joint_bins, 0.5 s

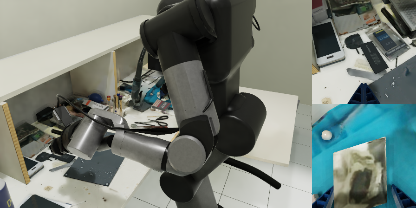R joints 2 -56 33 -106 0 56 -6, 321 -397 35, 51 -28 -82, -48 -88 0, 69. L joints 23 22 13 -121 -124 -46 -56, 342 303 147, 76 -24 -60, -28 -96 3, 0. Camera -274 761 702, 44 -76 -48, -86 -50 2

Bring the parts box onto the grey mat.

128 128 128 128 128 129 128 175 128 128 128 128 128 128 128 0
